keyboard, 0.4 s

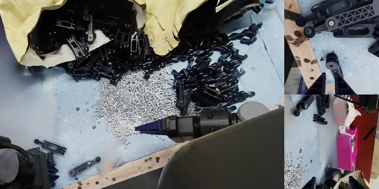R -3 868 183, -95 31 -6, -31 -95 -2, 40. L -235 926 76, 23 97 3, -24 3 97, 13. Camera 998, 0 95 31, 100 0 0

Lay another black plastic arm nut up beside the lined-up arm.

L> a26 r3 s12 i2 e5 l6 z6
